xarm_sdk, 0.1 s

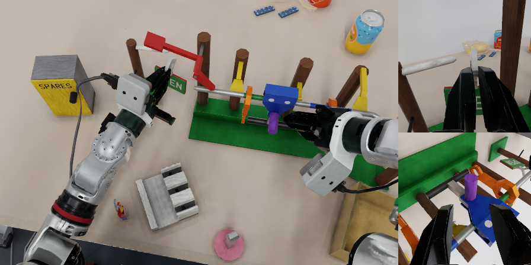R 369 -151 173, 38 63 -68, -3 74 67, 35. L 438 87 154, 96 -28 8, -27 -96 -8, 6. Camera 75 -59 662, 45 10 -89, 22 -97 0
right.set_servo_cartesian([369.3, -150.7, 173.3, 135.4, 17.6, 165.8])
right.set_gripper_position(353)
left.set_servo_cartesian([438.1, 87.3, 153.9, -43.1, -83.5, -152.8])
left.set_gripper_position(59)

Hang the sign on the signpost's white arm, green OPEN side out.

right.set_servo_cartesian([369.4, -150.7, 173.4, 135.4, 17.6, 165.7])
right.set_gripper_position(346)
left.set_servo_cartesian([458.2, 89.9, 154.9, -45.5, -83.2, -150.2])
left.set_gripper_position(0)
